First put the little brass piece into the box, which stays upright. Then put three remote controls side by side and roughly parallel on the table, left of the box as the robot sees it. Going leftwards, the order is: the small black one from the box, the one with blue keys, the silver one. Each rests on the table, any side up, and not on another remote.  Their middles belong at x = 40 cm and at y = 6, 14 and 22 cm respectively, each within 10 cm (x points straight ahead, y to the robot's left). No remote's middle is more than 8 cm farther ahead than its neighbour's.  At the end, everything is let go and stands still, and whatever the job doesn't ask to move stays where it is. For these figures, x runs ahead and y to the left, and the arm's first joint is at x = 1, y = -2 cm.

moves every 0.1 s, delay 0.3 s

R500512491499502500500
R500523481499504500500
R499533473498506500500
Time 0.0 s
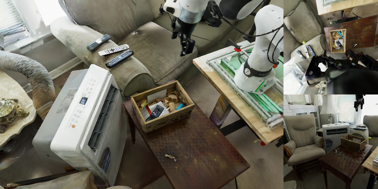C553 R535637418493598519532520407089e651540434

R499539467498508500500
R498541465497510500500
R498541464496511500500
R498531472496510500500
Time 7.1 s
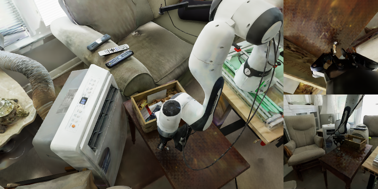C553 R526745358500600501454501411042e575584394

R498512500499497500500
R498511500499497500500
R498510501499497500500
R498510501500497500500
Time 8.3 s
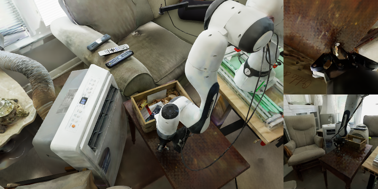C553 R526752358500600500454500411042e573590393

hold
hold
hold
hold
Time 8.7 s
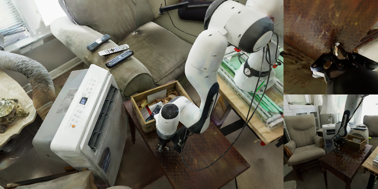C553 R526752358500600500456500410042e573590393

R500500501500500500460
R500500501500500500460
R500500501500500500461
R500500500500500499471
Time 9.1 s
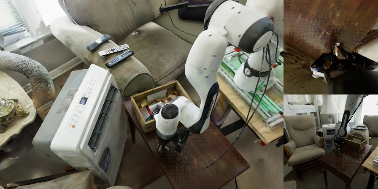C553 R526752358500600500457500410038e573591393

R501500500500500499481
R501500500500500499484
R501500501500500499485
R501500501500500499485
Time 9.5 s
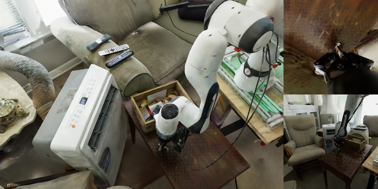C553 R525752358500600500457500410016e573591393

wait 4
R502488501
R502475501
R502453501
R502432500
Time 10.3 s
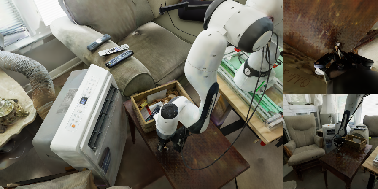C553 R525752358500600500457500410015e573590394

R505439501
R508453503
R511472504
R512486504
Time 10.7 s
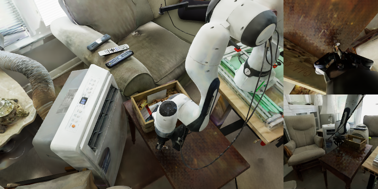C553 R523742357500600500457500410014e575584396

R510492503
R507493501
R502493500
R500494499
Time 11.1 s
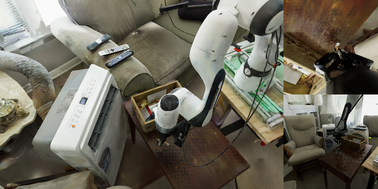C553 R525736358501600501457501410014e577578397

R498496499
R498499498
R499501498
R499502499
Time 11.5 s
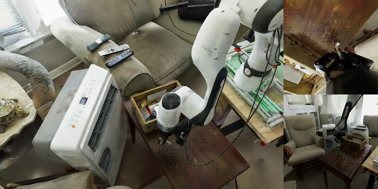C553 R526734359501600501457501410014e578576398

R499502499
R499502499
R499502499
R499502499
R499502499
R499502499
R499502499
R499502499
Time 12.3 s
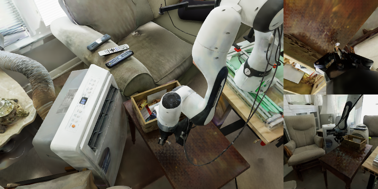C553 R526734358501600500457500410014e579576398

R499502500
R499502500
R499502500
R499502500
R499502500
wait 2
R498500500
R498500500
hold
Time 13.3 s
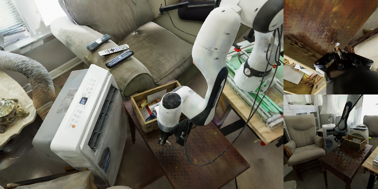C553 R526735358501600500457500410014e578576398

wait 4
R503489512500495500490
R505478523501490500490
R508467534501483500490
R512457542502478500490
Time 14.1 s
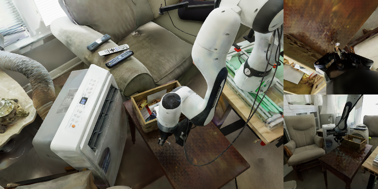C553 R525735358500600500457500410014e579576398

R515452548502474501490
R519452550503472500490
R522456551503472500490
R524460551503472500490
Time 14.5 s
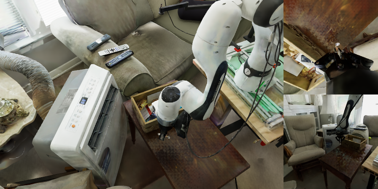C553 R525729367499600501475501403014e581571403

R522469540503479499490
R521473540503479500490
R520475542503477500490
R518480534502481500490
